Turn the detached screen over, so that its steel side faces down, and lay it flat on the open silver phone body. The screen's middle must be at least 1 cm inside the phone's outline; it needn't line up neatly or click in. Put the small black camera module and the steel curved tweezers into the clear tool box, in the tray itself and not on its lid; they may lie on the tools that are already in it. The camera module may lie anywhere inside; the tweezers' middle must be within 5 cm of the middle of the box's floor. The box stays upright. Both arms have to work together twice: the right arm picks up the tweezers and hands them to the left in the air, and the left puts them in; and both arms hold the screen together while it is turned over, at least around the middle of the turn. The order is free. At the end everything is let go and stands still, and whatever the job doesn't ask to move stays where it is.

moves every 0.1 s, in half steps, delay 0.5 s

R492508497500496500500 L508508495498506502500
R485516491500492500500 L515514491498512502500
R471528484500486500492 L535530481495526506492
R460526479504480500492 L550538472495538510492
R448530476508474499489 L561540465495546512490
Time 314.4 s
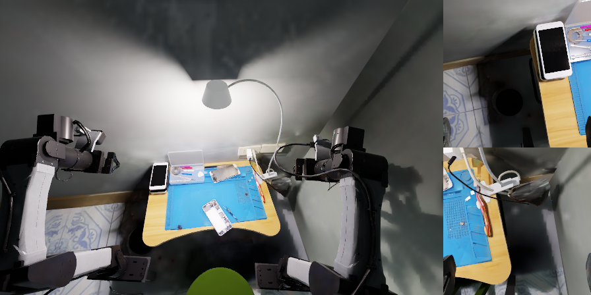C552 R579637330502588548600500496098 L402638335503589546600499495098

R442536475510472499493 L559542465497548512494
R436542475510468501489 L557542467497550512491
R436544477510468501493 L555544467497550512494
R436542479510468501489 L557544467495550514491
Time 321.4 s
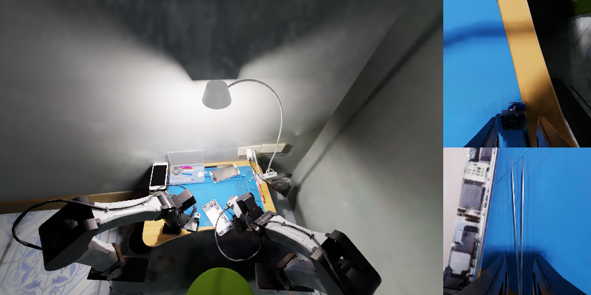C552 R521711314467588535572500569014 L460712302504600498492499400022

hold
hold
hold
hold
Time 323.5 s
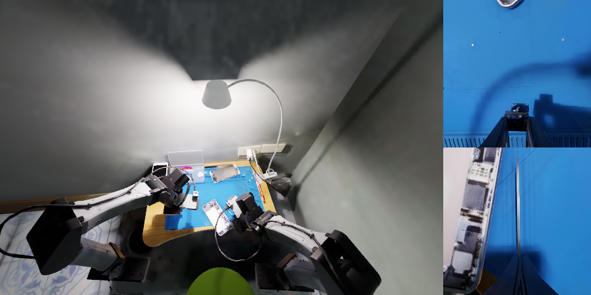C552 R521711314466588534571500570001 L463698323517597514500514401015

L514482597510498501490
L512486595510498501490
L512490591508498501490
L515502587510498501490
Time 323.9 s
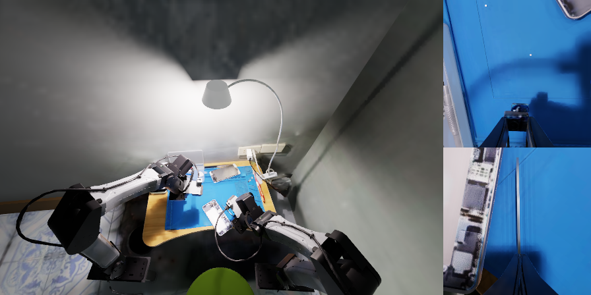C552 R521711314466588534571500570001 L466697337517597518502518402015

L519512587510498501490
L518514573510498499490
L520524569512498497490
L520530565512498497490
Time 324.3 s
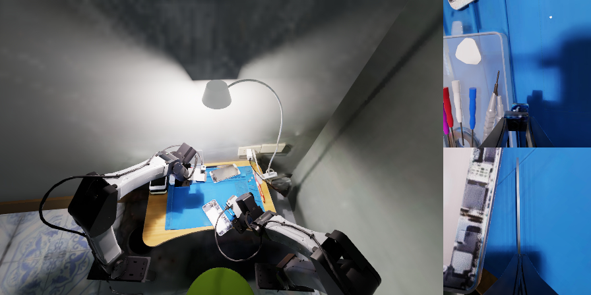C552 R521711314466588534571500570001 L469696352517596522504522403015

L517532555512500497490
L514532547512500497490
L509518535510500497490
L507510530510500497490
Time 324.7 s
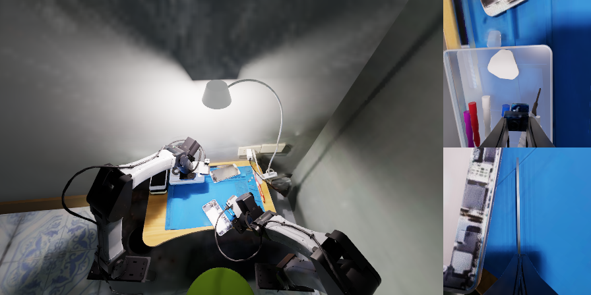C552 R521711314466588534571500570001 L472700363516596524505523403015

L502504522508500497490
L500502518506500498490
R500482500506500505500 L497502514504500500514
R498466500513500509500 L497504512504500500511
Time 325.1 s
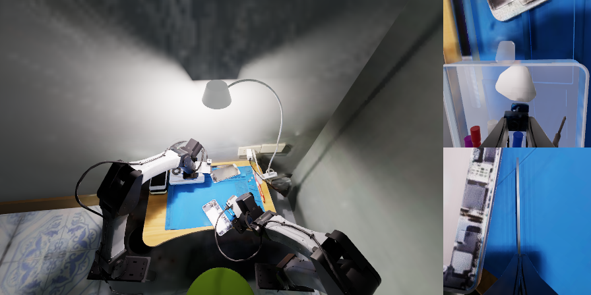C552 R521711314466588534571500570001 L473707367516595525505525403015

R494434502522502520500 L497482508503498494509
R494418501526504528500 L497462506503494488500
R492432499515510535500 L494434499500488480500
R486454499499514538500 L498402494501484470500
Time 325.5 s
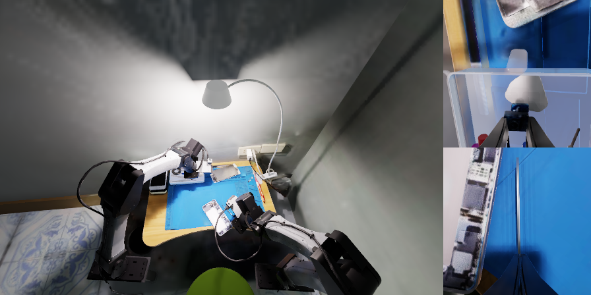C552 R521711314466588534571500570001 L474707369517595528505527404016

R488484499490512529500 L501400494502486472500
R480488502487512533500 L505408488493482466500
R471482509485514539500 L506428479481478465500
R465478515484518546500 L506444473471472462500
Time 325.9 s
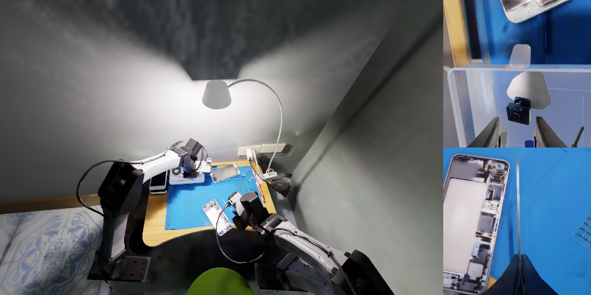C552 R519699317457578546572499570001 L473708370518594528507527404026

R461476517482520550500 L508440471469470461500
R460468519482520552500 L514430475470470456500
R458466520482520554500 L518424474470470454500
R458464520482520554500 L518422476470470454500
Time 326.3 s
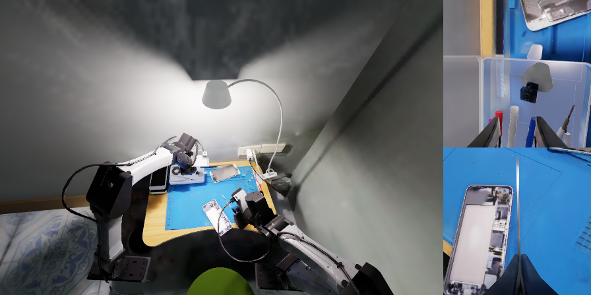C552 R517694318449572547576511564001 L472698369527592528517524404026

R460464521484520554500 L516424475470470454500
R462464521484522554500 L516426475468470457504
R464464521482522554500 L516428471468470457500
R463464519482522554500 L513434467466472457500
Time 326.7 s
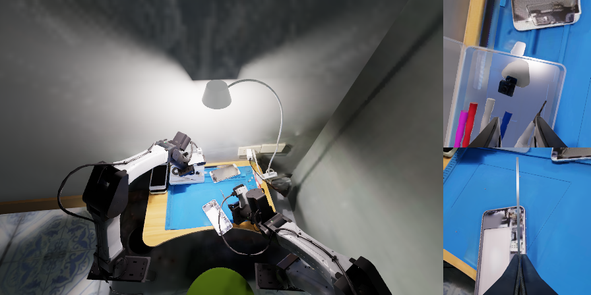C552 R513692320440565546578533554001 L471696365536592516533504406026

R463462519484520554500 L511438463464472457500
R463462519484520554500 L511438467464472457500
R461460517484520554500 L511436469466472457500
R461458517485520555500 L514434473468472455500
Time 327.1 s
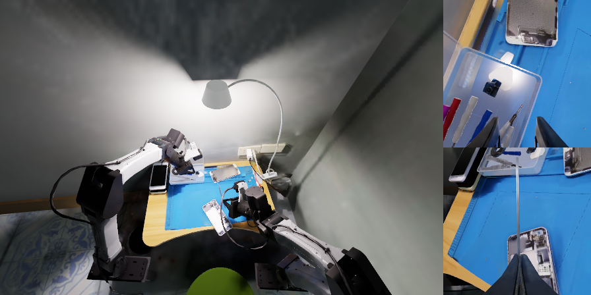C552 R507688324432555548573555541001 L472691362550586510546483413028

R465456519487522555500 L516432475468472455500
R468456521486524553500 L516430479470472454505
R470454523486524553500 L514430479470472454505
R472452522486526553500 L512428481472472454500
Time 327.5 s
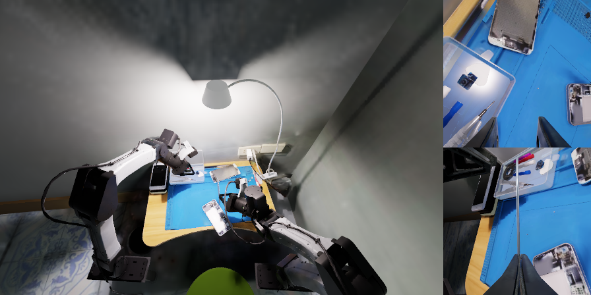C552 R503685328427544552562574526001 L472687357563578503554459426029

R474448524487526555500 L512428481472472454500
R474444526489526555500 L513426485472472454500
R474440528489528557500 L513426485472474454500
R472436530489528557500 L511426487472474454500
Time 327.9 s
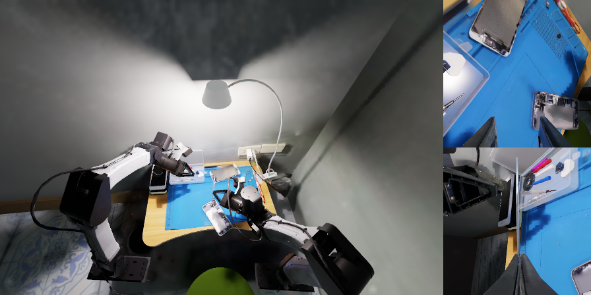C552 R496682330423532555546588512001 L472684353575567500555438444033

R473432532491528559500 L509426487474474454500
R478436530491526555500 L515426493474474456500
R482442528492526551500 L524428496476474456500
R491452517495520539500 L547434510478476458500
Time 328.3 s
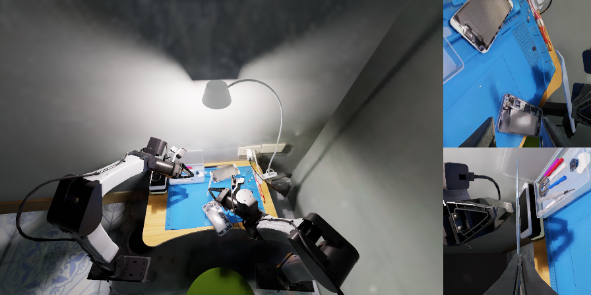C552 R492680333424523561527596498001 L473680348585553502551421466034

R499462510500514526500 L560442517483478459500
R504472506504508518500 L566446520489482465500
R504478504505506512500 L557456527494484472500
R502480502505504510500 L545466530494484478500
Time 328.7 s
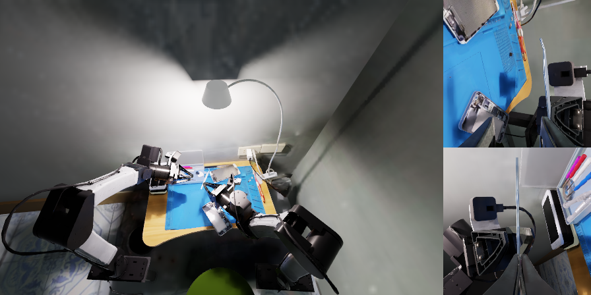C552 R486675337428512568504599488001 L473677345592539508540409490034

R502482500505504508500 L536472527496486482500
R502486500504502506500 L530476520499488484500
R500492498 L525478516501490488500
R500496498 L523482514501492488500
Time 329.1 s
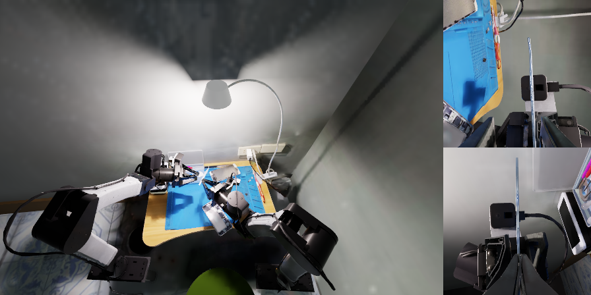C552 R485672339431506572493599485001 L481673344595527513526404505034

L523482512501492490500
R500504498 L523484512501494490500
R500506498 L521482510503494490500
R500506498 L515482509503496492500
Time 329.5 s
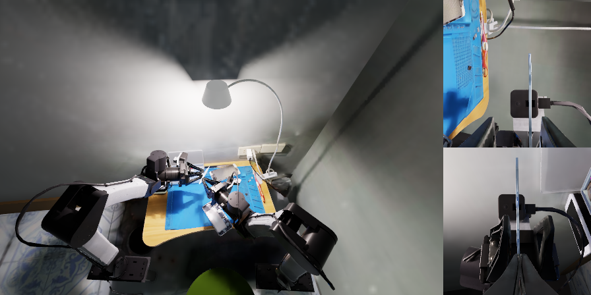C552 R486670339432502573490599487001 L486673347596521518520403512034

R500506498 L511482507505496494500
R500504498 L506480505508498495500
R500504498 L506482505508498495500
R500504498 L506484503508500495500
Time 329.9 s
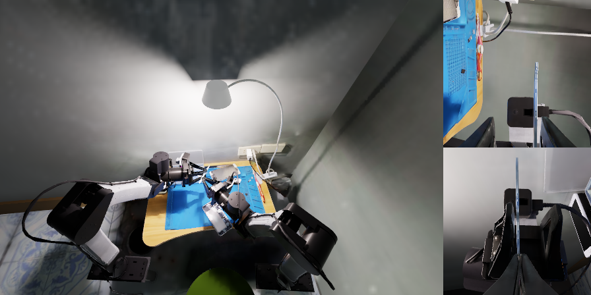C552 R486669339432501573489599488001 L489673348596519520516403515034

R500504498 L506484503508500495500
R500504498 L506486501506500496500
R500504498 L504490502
R502504498 L502494502
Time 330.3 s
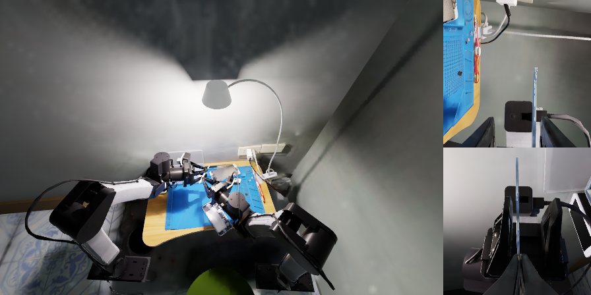C552 R485669339432501573489599488001 L490673349596518521515402516034

R502504500
R502504500
hold
hold
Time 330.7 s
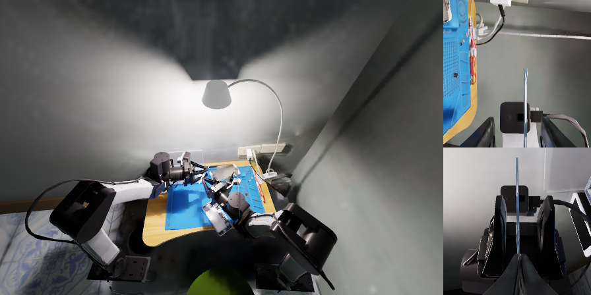C552 R485669339432501573489599488001 L490671349596516522513402514034

L500500500500500502466
L500500502500500502466
L500500502500500500487
hold
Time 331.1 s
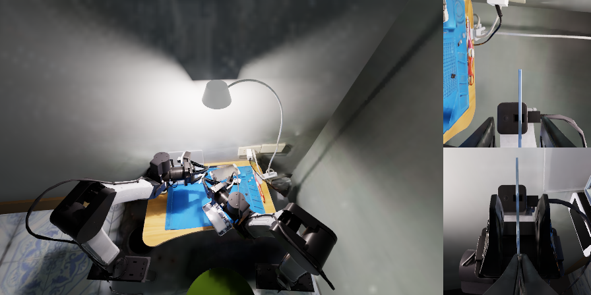C552 R485669339432501573489599488001 L490671349596515522513402513034

hold
hold
R500500500500500500528
R500500500500500500528
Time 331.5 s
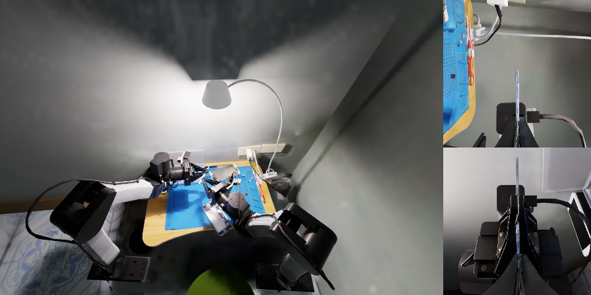C552 R485669339432502573489599487001 L490671349596515522513402513002

R500500500500500500519
hold
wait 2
R509500491 L494498499504502504500
R516500481 L486498497509506507500
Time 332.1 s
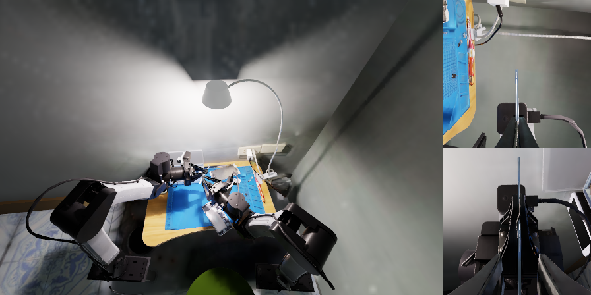C552 R485669339432502573489599487028 L490671349596516522513402513001

R541492468500498500506 L473498492519514514499
R561472463500498502506 L461494487532520519499
R572450474500496504519 L457492486540524521499
R573444490498494504516 L462490483544530522499
R548466498496492502508 L476492480536526517499
R540482499490488497517 L480500482534526517499
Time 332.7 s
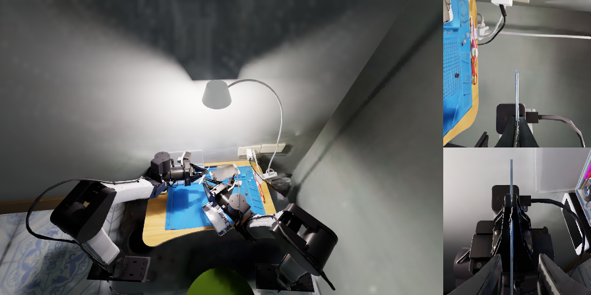C552 R487672337432505573491599485029 L490672349596518521515402513002

R542490500486484495517 L478508482534528519499
R534486499488486497509 L481500486529522516499
R540468503490486501516 L481504492532524517499
R538462503488484501516 L483516487530526520499
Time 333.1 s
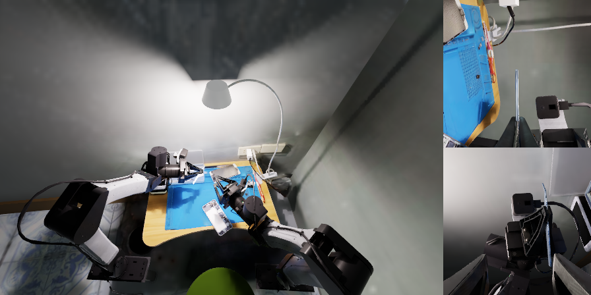C552 R500662334433500574488599489049 L484673350595525516526404497002

R530460503492486503509 L485516489523522516499
R532452503494486504513 L483524491526524518499
R530458499492484505513 L479532492528526522499
R526460500492486505511 L478532498532528525499
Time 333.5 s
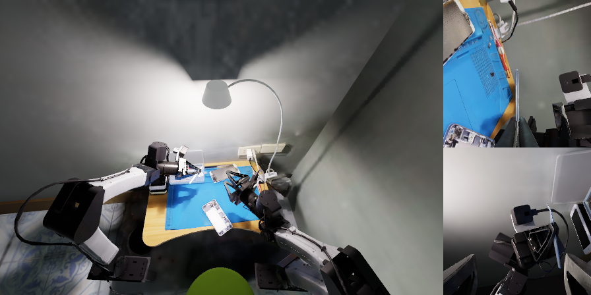C552 R509660336431504573490598485070 L482673350594532511534408480002

R520458498496488504500 L476532498536528527499
R501468494498488504500 L474534496537528529499
R495476492498490504500 L474538496537528531499
R496476496500494504500 L474538498537530531499
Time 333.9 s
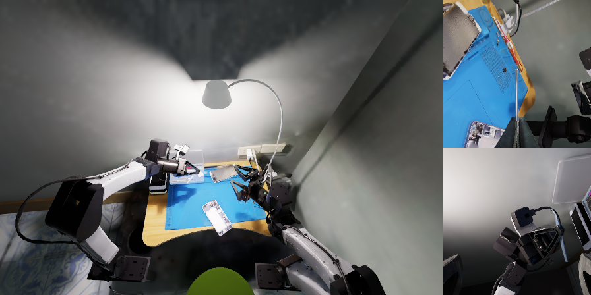C552 R516656338429507570491598481091 L481674351592539506538415464002

R498472498502496504500 L472538500537530531499
R498470500504498506500 L472536500537530531499
R500466502504498506500 L472536498537530531499
R500470502506498505500 L472534500537528531499
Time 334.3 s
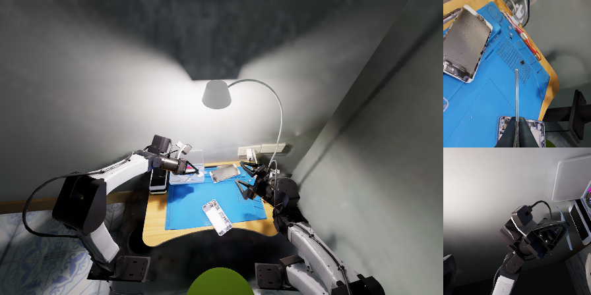C552 R520653338427509567491597478098 L479677353587549503542428444002

R500478502 L474534500537530531499
R498492500 L474534502537530529499
R498496500 L474534504537530529499
R500496500 L476538506537530531499
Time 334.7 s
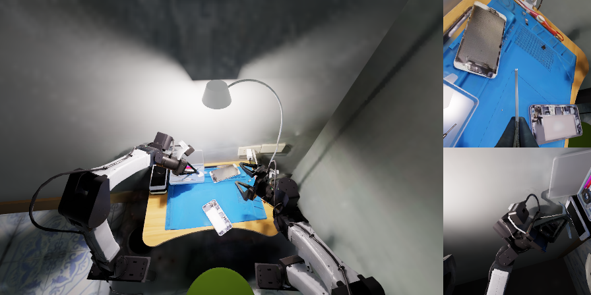C552 R520653338425510566491597476098 L476681355580560503542447427002

L479540510537530531499
L483544513537530531499
L483546517539532531499
L486548521536530527499
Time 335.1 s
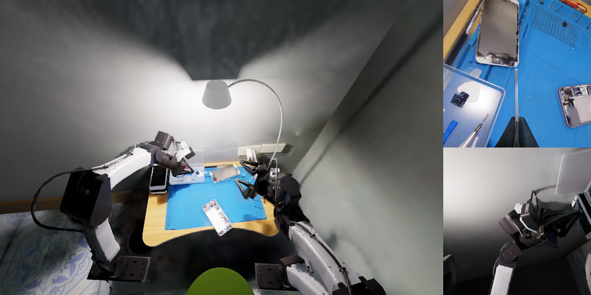C552 R520651338425508566490597477098 L473684357571570506539468413002

L486546521534528525499
R500504500 L487546517528524522499
R500504500 L491536507517516517499
R500504500 L492534501513514513499
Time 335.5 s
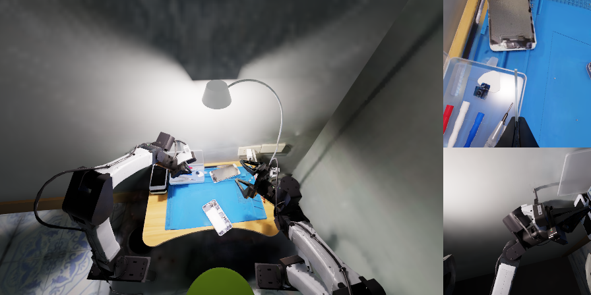C552 R520650338425506566489597479098 L470690359561578511530490405002

R500504500 L494534497511512511499
R500504500 L494536497509514511499
R500504500 L496538494509512511499
R500504500 L496536496509512511499
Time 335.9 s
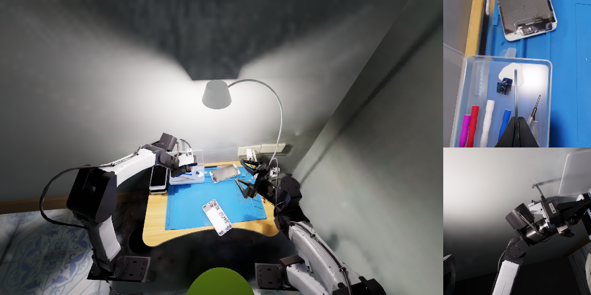C552 R520650338425506566489597479098 L468694364554582518519509402002

R500504500 L496534496509512511499
R500504500 L496528494505510510499
R500504500 L495526490502508506499
R500504500 L497522486498506504499
